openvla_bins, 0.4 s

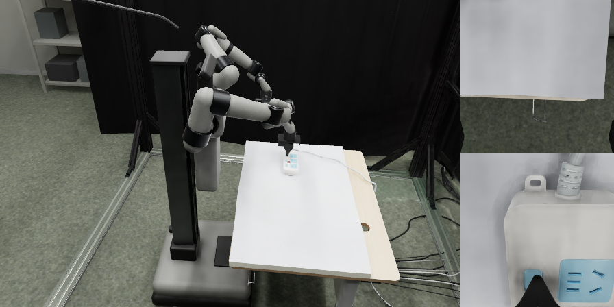R 275 1 1811, -1 82 57, 99 7 -8, 0. L 172 -179 1883, -3 97 25, -100 -4 6, 88. Base. Camera 1066, 0 -83 -56

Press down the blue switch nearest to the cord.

128 110 118 130 126 126 113 128 128 128 128 128 128 254 128 128 128
